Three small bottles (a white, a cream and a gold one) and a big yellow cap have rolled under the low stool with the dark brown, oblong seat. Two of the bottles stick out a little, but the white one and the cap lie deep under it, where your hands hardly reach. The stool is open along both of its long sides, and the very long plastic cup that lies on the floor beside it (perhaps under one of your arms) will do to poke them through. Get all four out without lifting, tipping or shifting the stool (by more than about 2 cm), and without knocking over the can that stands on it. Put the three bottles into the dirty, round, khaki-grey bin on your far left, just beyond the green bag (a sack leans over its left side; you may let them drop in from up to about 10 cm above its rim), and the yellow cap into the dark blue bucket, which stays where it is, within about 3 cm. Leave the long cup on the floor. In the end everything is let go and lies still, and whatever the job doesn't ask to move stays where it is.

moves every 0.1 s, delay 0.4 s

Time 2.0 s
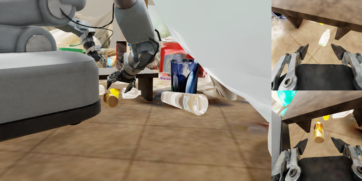C512 R476573577460568561591526531083e483467464 L451568659535578448415504448075e355472653

L498503499500504501500
hold
hold
hold
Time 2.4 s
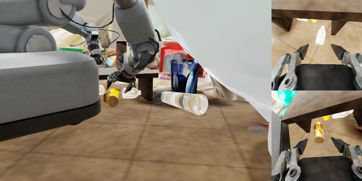C512 R476573577460568561591526531083e483467464 L450572658522580444406501465075e364472658

hold
R497506503 L502506496
R495512506 L503513492500499500500
R491521511 L505523485
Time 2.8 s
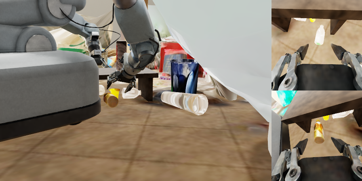C512 R476573577460568561591526531083e483467464 L449573658520580443405500467075e366472658

R490527514499501500500 L503531480e511507495
R490525514 L503530479e511507496
R492522512 L501525485
R496517509 L503517492
R498512506 L502513494
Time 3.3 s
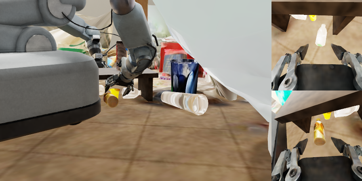C512 R473578580459568561591526532083e481470467 L451577655521580444406501467075e368474657

R501506503 L500507497
R501502501 L500502499
hold
hold
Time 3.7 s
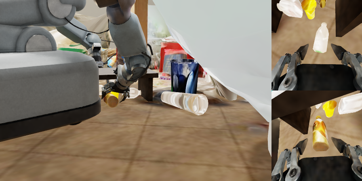C512 R469587585459568560591527531083e478477474 L453588648520580443406500467075e372477655

R501501500501501500460 L500500500500499500460
R501501500501501500460 L500501500500499500460
R501501499500501500460 L499501500500500500460
R501501500500500500460 L499501499500500500460
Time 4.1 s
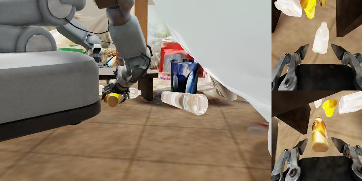C512 R469588586459569560591527531083e478478474 L453589647520580443406500467075e373477654

R500500500500500500460 L499501500500500501460
R500500500500500500460 L499501499500500501460
R500500500500500500460 L499501500500500500460
hold
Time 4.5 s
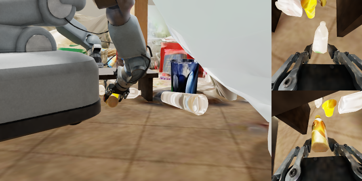C512 R469588586460568561591526531050e478478474 L453589648521580444406501466046e373477654

R507495490498500496490 L496489510500495501490
R515490480496500492490 L494478521500490502490
R524483468496499486490 L492464535501486502490
R530477462496499483490 L494455540501483501490
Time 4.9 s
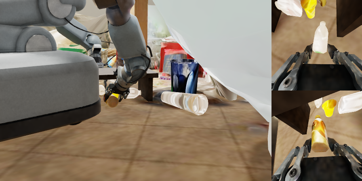C512 R469588586460568561591526531050e478477474 L453589648520580444406500466045e372477655

R532474456495499481490 L492450544501481501490
R533472456495499480490 L493449543501481502490
R533467460498500479490 L493449543501481502490
R536463464500500478490 L493448544501480502490
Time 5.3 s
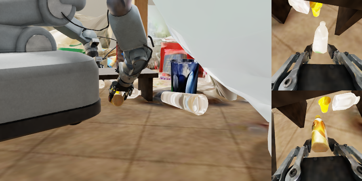C512 R478584575471577557595514529050e480469465 L450580658527581448413497451045e364472657

R531459479505500479490 L491450546502480502490
R527456493510501480490 L492452547502480501490
R520455509515501483490 L490458551503479500490
R517456519517501485490 L488463555504477499490e478473502
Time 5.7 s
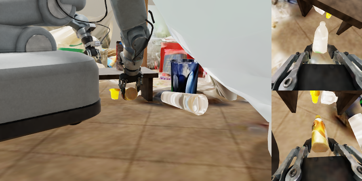C512 R494573557497585552595486529050e483450452 L445560677537583458432494427045e350461660

R514458530520501487490 L486473557505477497490
R511459537522500488490 L485481558507477497490
R511462543520500489490 L484491557507476496490
R512463549519500488490 L485495557508477495490
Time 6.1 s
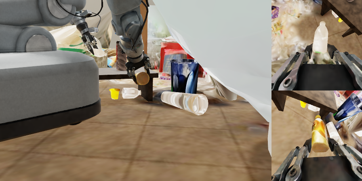C512 R505558555519576562588458524050e483435445 L442544695545585472455495411045e341452662

R512466556515499488490 L483503557509477495490
R513472558511499488490 L484507557510478494490
R513476563505499488490 L485510553509479494490
R512481564501500488490 L485509552509479494490
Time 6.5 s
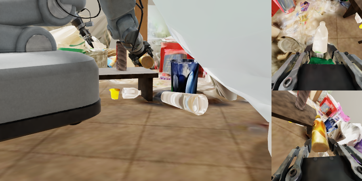C512 R511538572533546583576435506050e476441446 L435535723555583501492506400045e334446660

R510485563497499489490 L488506545507482494490
R509491559493500491490 L490505538506485495490
R507493550492500492490 L494502531505489496490
R504494543493499494490 L497499525505491497490
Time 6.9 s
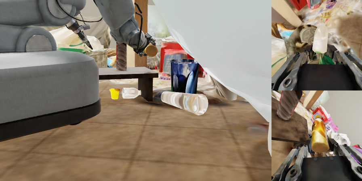C512 R517529596539530587563422499050e472458454 L429539746556577531525520405045e333451655

R503497531495499496490 L499497515503495498490
R502498523497500497490 L502497505
R500501511 L502496503
R498500505 L503496502
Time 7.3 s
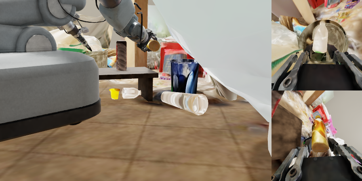C512 R521526617543534584552415508050e474473468 L424542760552570548544526414045e337459653

L503495502
L504495502
L503497501
L502498500
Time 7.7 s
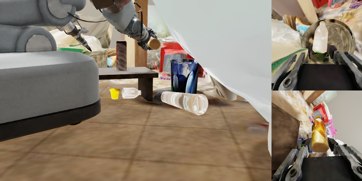C512 R522526624544536582549414511050e476478475 L424542762552569550547526416045e338460652

hold
hold
hold
hold
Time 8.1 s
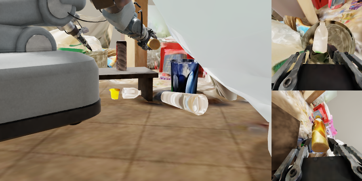C512 R521526624544536582549414511050e476478475 L424541763552569550547526416045e338460652

L500500500500500500538
L499500500500500500538
L499500500500500500534
L499500499500500500516
L509497487500505500500
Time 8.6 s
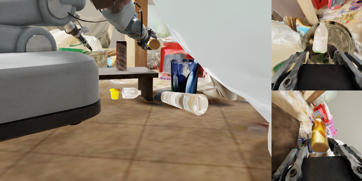C512 R521526625544536582549414511050e477478475 L425541763552569550547526416046e338460652

L518494476500511500500
L529491462500517500500
L534489453500520500500
L539487447500523500500
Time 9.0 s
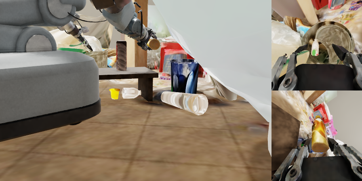C512 R521526625544536582549414511050e477478475 L425540762553569550546526415081e337460652

L540487446500523500500
L540487446501523500500
L541484447501523499500
L541484447501523499500
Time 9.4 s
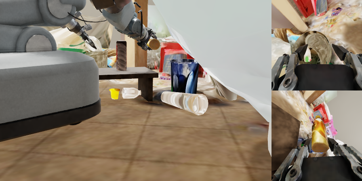C512 R521526625544536582549414511050e477478475 L437536746564568536524526407081e334456653

L540484448501523500500
L541485447502523500500
L542485448503523500500
L542487446503523500500
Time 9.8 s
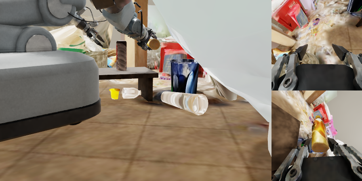C512 R521526625544536582549414511050e477478475 L451532727572568516496527404081e334452655

L542486447504522500500
L542487446505522500500
L542487446505522500500e534517508
L542489446506522500500e538518507
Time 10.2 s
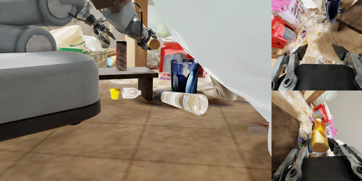C512 R521526625544536582549414511050e477478475 L468526702572569491461529413081e341454660

L542489446507522500500
L541490446507522501500
L541490447508522501500
L541491447508522500500
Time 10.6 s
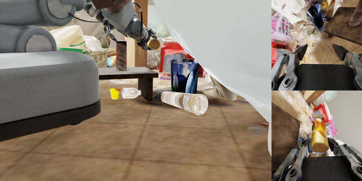C512 R521526625544536582549414511050e477478475 L484522680565571474435534432081e353460663

L540492447507521500500
L536502454505517501500
L533511461505513501500
L525520472503507501500
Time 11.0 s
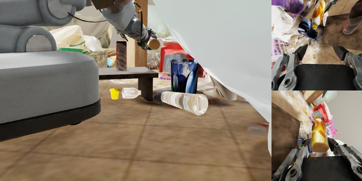C512 R521526625544536582549414511050e477478475 L500519658553576463417538460081e371465666

L519523478501504500500e521501497
L511521488e512499500
L507516493
L505508498
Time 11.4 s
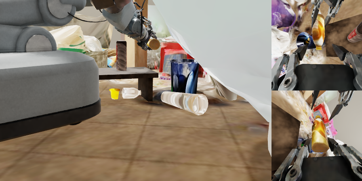C512 R521526625544536582549414511050e477478475 L514521639544579457410540482081e390468666

L502503499
hold
hold
hold
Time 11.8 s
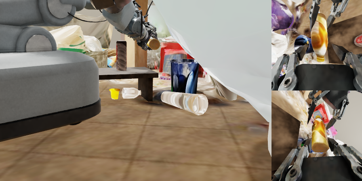C512 R521526625544536582549414511050e477478475 L519528634543579457410540484081e396469665

L501500500500500500460
L501500500500500500460
L501500501500500500460
L500500501500500500460
L500500501500500500460
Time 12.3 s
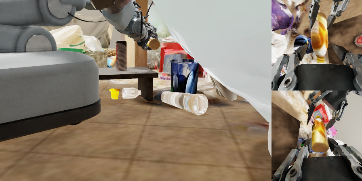C512 R521526625544536582549414511050e477478475 L519528634543579457410540484076e396469664

L500500500500500500460
L500500500500500500460
hold
R500500499500500500540
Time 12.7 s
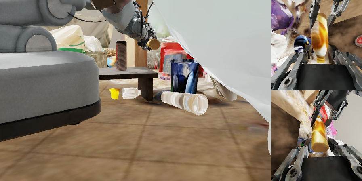C512 R521526625544536582549414511050e477478475 L519528634543579457410540484048e396469664

R500500499500500500540
R500500499500500500537
R500500499500500500519
R496497490499500500505
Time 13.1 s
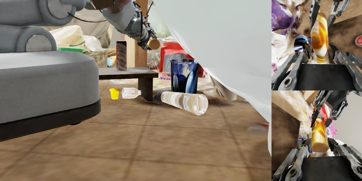C512 R521526625544536582549414511051e477478475 L519528634543579457410540484048e396469664

R492494481
R493498472498501501500e490484478 L492499514500494500490
R497504467496502502500e489482477 L484498528500489500490
R503511470494502502500 L474498544500485500490
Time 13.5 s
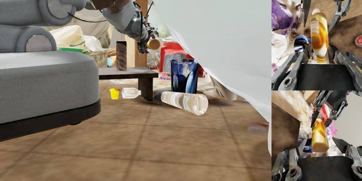C512 R521526624544536582549414512090e476478474 L519528634543579457410540484048e396469664

R507516476494502502500 L471496550500482499490
R513523477493503502500 L468495556500479499490
R516531473491504503500 L467495555500479499490
R521539466488505504500 L466496556500480499490
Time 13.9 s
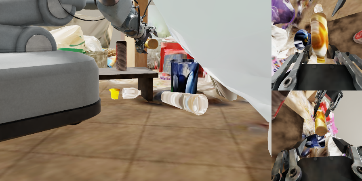C512 R519526613544541580551415515090e474472466 L515528643547579462412540475048e389468666

R525545461486505504500 L466496557500480499490
R527547458485506504500e499500499 L466497558500479499490
R527547458485506505500e498503502 L466497557500479499490
R525543461487506504500 L464500556499479499490
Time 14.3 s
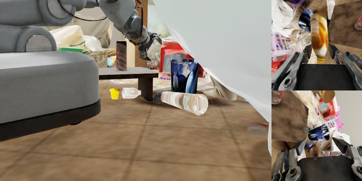C512 R523534605546549574554418520090e474469463 L504526664557579476422542453048e372465667

R525540464488505504500 L463502556499479498490
R520534470490504503500 L460507556498478498490
R519527474491504502500 L458509555497478497490
R512521482493503502500e497507506 L456512554497478497490
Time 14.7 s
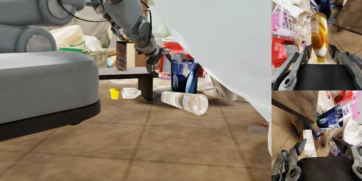C512 R533555587547567557563429532090e476468463 L489524691563578497444543430048e356460665

R509514488495502501500e494507505 L454515553496478497490
R505507494 L453517551496478496490
R504502498 L451519551496478496490
L451520550495478495490
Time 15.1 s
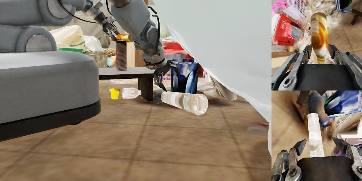C512 R540567575546577545568437538090e478470465 L474525714565574515470543415048e346458661

Re491504502 L452520550495478495490e499514486
Re489505502 L452520548495479495490
R499501498 L454519546495479495490
L459517541496482496490
